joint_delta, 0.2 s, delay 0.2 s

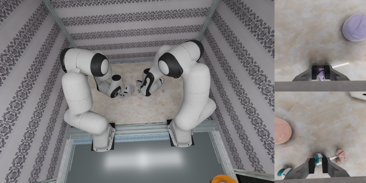R joints 30 26 1 -147 -4 174 100, 365 -79 22, 1 1 -100, -35 -94 -1, 14. L joints -22 24 1 -158 15 182 24, 331 160 14, 0 -1 -100, -24 -97 0, 15. Camera -191 -2 981, 49 1 -87, -5 -100 -5

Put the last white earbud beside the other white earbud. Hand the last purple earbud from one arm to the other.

R504506496501501498505497 L504493497496500495501496
